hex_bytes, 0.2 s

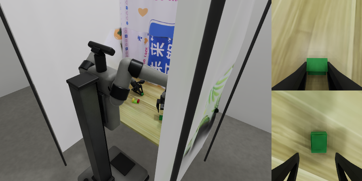R 206 847 946, -4 98 -18, -98 0 19, 56. L 53 890 1253, 60 72 -34, -48 -2 -88, 30. Camera 912, 0 56 83, 100 0 0

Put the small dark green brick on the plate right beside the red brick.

8008008008008008006068058007F58066477F6B66
